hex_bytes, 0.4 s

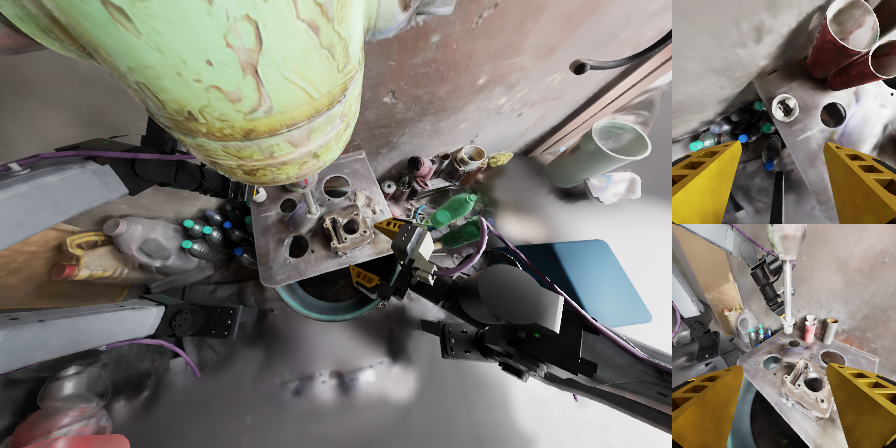R 47 333 89, -82 18 54, 55 -1 84, 81. L -286 431 286, 11 90 42, 98 -1 -22, 81. Camera 551, -3 93 37, 100 3 0

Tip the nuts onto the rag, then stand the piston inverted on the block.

62F47195596FA397691D67917FB9658047A280B23A
